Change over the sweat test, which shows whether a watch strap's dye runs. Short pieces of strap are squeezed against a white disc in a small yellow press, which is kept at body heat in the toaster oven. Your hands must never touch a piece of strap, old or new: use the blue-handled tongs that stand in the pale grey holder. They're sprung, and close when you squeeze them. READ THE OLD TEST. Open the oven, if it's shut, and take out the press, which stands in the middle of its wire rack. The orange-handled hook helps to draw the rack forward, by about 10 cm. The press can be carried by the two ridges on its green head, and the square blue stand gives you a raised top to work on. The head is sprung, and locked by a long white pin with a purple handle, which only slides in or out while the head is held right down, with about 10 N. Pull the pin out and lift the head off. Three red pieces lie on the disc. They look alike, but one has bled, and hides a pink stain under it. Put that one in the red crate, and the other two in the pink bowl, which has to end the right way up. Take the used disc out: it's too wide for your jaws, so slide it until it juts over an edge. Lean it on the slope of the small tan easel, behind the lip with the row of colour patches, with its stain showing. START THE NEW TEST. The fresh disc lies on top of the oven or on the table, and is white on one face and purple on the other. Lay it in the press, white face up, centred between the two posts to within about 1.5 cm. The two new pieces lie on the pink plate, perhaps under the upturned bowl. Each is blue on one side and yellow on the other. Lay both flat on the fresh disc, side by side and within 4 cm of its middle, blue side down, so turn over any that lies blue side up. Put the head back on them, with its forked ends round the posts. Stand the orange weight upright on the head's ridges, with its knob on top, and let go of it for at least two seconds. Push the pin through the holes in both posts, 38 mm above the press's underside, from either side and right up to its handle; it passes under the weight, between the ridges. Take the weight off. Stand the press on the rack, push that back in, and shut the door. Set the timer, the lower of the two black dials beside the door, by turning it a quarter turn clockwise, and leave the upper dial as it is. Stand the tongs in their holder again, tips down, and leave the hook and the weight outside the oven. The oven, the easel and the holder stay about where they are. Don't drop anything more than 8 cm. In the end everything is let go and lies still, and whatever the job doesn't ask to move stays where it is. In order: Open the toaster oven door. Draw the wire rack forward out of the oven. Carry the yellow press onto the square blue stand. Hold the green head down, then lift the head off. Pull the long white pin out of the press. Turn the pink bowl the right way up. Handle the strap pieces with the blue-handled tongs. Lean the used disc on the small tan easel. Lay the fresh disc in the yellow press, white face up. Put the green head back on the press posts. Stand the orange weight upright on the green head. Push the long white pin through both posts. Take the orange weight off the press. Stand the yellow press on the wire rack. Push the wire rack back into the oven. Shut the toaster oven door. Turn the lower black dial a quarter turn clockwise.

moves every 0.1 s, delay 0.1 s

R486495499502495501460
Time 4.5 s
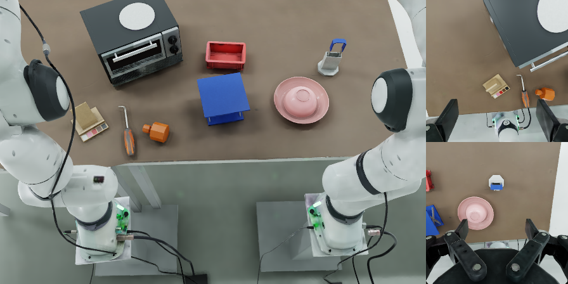C565 R610693464501600500600499495087e608655350 L387688456504600497600496497087e401657348

R471491497503490502460
R458487496505485504460
R450483494506483505462
R449482493507482505479
R451483492507482505484
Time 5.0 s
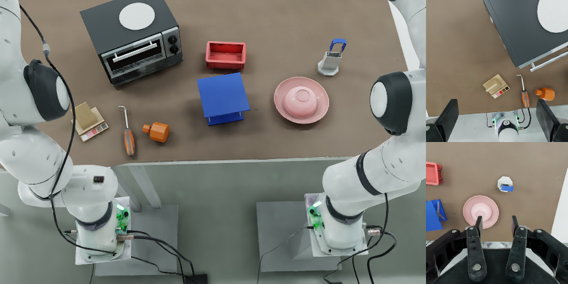C565 R599690464499600502600501507039e607655348 L387688456504600497600496497087e401657348

R451486491508482505500
R451490491508482505500
R450493490508482505500
R465497491506487504500
R465498490506487504500
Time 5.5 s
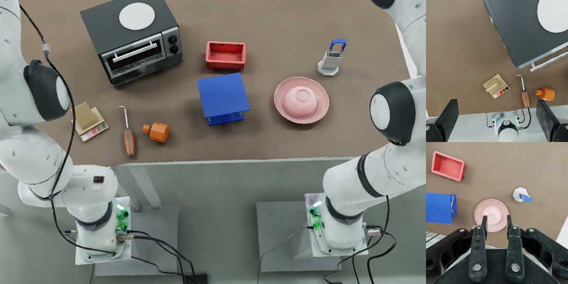C565 R581685462493599509596504528031e606654344 L387688456504600497600496497087e401657348

R462498490506486504500
R455498490507484505500
R450499489508483504500
R449500488508482504500
R451500488508482504500
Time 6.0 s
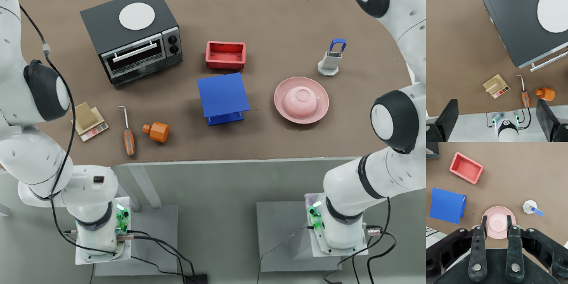C565 R566685460488598514589504545031e606654341 L387688456504600497600496497087e401657348

R452501488509482504500
R452502488509482503500
R453503488509483503500
R452503487509483503500
R452504488509483503500
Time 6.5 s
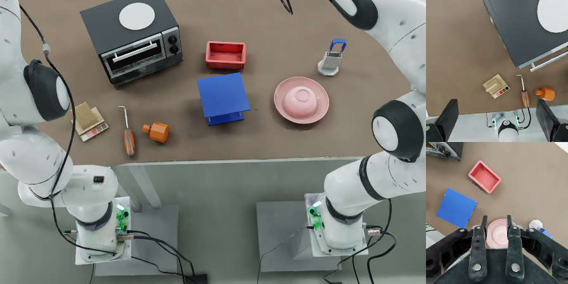C565 R545685458481596521576501564031e605654338 L387688456504600497600496497087e401657348

R453504488510483503500
R454505488510483502500
R454506487510483502500
R454507487510483502500
R454507488510483502500
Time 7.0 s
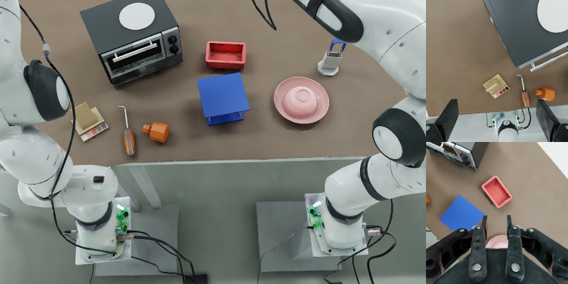C565 R528687455476593527563494577031e604654337 L387688456504600497600496497087e401657348

R455508488510484501500
R455509489510484501500
R469506492508488501500
R469508494508488500500
R466509495509487500500
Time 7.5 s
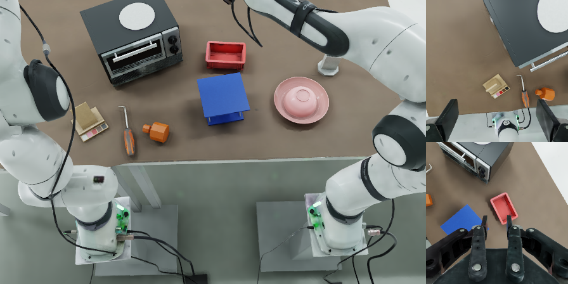C565 R511690452469590531549486586031e603654336 L387688456504600497600496497087e401657348

R459511495511486499500
R454515495511485499500
R453517497512485498500
R455517499513485497500
R456518500514485496500
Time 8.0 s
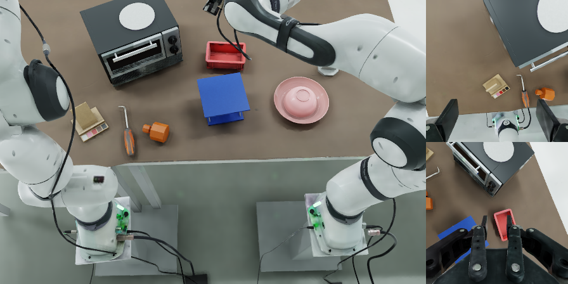C565 R496694448463586535534477591031e601654337 L387688456504600497600496497087e401657348

R457519500514485496500
R457520499514485497500
R458521499514486497500
R458523499514486496500
R459523499514486496500
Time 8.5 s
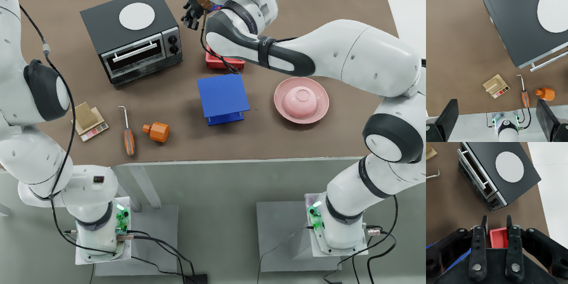C565 R478703446458580542515461591031e596655342 L387688456504600497600496497087e401657348

R459525499514486496500
R459526499515485496500
R460527499515486496500
R461530499514486497500
R462532498514487497500
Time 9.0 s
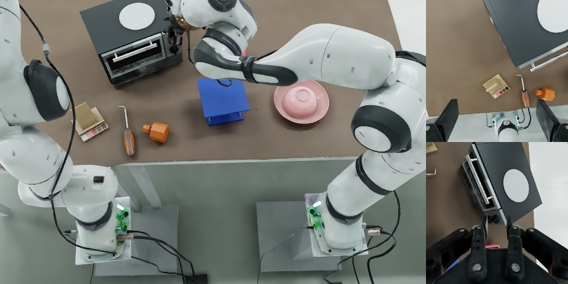C565 R464712445454576546499447585031e591657348 L387688456504600497600496497087e401657348

R464532498513488497500
R466534498514488497500
R468534497513488498500
R471532499513489498500
R479523500509492499500
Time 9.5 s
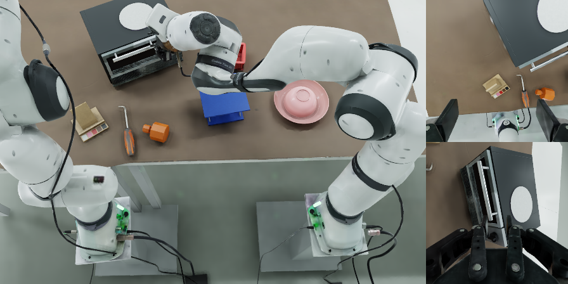C565 R452725443450570551483434573031e584660356 L387688456504600497600496497087e401657348

R482519501508494499500
R484514502508495500500
R484511503508495500500
R484510503507495501500
R485508504506496501500
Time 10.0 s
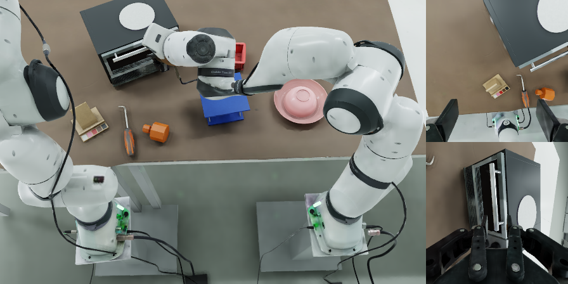C565 R448735442448566553475428565031e580662360 L387688456504600497600496497087e401657348

R486506504505497501500
R486505504504497501500
R487504503504497501500
R487503503504497501500
R488503504504497501500
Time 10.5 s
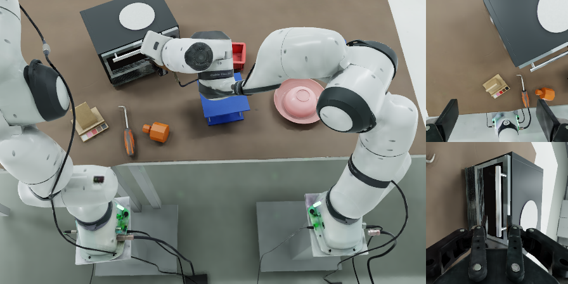C565 R446739442446565554471426560031e577664362 L387688456504600497600496497087e401657348

R489501504503498502500
R491499504502499502500
R492497504502499502500
R492496503502499502500
R493495503502499502500
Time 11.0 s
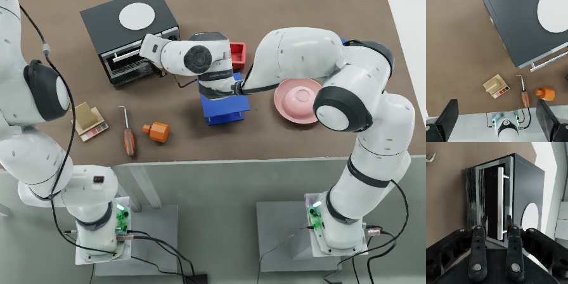C565 R445740442446564554471425559031e576665362 L387688456504600497600496497087e401657348

R493496503
R494497503
R495499502
R497499501
hold
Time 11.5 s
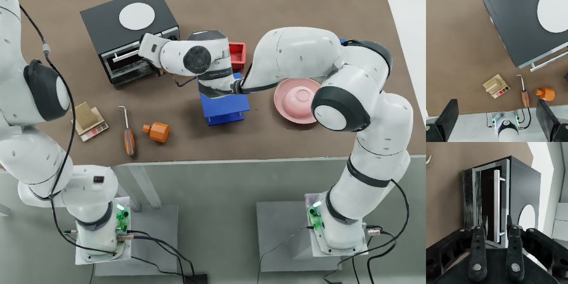C565 R443739442445562555471424558031e576665363 L387688456504600497600496497087e401657348

hold
hold
hold
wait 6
L499495486501505499460
L497489472501510497460
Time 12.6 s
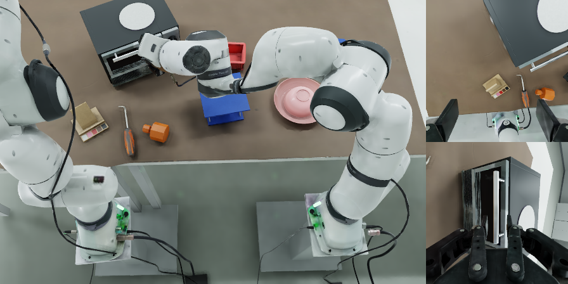C565 R443739442444562555472424558031e575666363 L387688456504600497600496497086e401656346

L496484458502514496460
L496486460501511496475
L500487455502512495490
L505489451502514494500
L508491448502516493500
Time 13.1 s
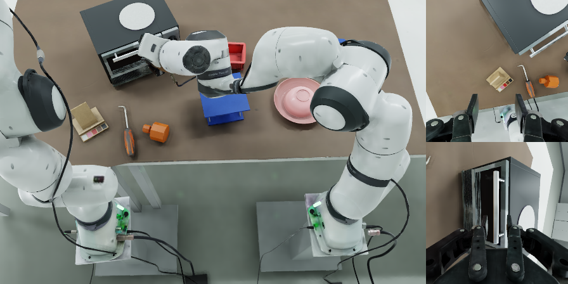C565 R443739442444562555472424558031e575666363 L386682445506600498598494482045e401655338

L515494445502517492500
L520497445503517492500
L524499446503518492500
L530505448504518492500
L535509451504518493500
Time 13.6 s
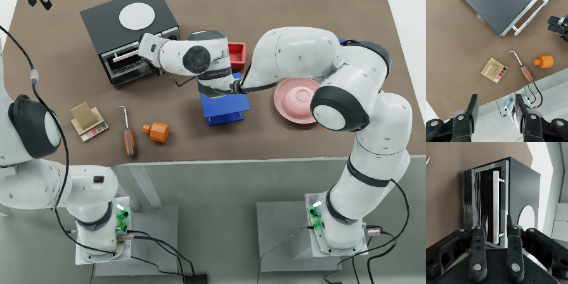C565 R443739442444562555472424558031e575666363 L392679429512599498592488462045e402655323

L538513453504518493500
L541518459505518493500
R502501500 L542522464506518493500
R502502500 L542526467506518493500
R502502500 L531521475505513494500
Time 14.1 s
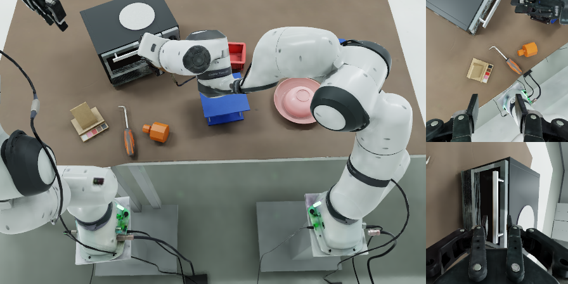C565 R443739442444562555472423558031e575666363 L405684416518598498580484443045e402657308

R502501500 L530523479505513494500
L532525481506514494500
L537530481507516493500
L530524484506512495500
L530526485506512495500
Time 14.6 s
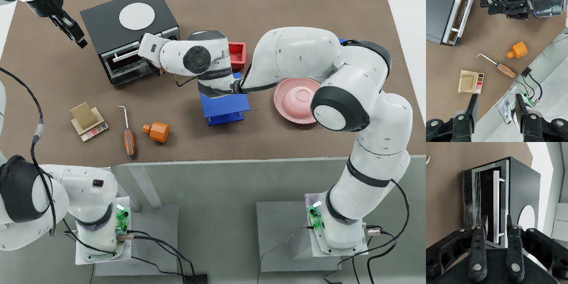C565 R443739442444562555472424558031e575666363 L415692412522597499570483431045e400660300

L530528487507513494500
L534533488507515493500
L527527489506511494500
L527529490506512494500
L527531492507513494500
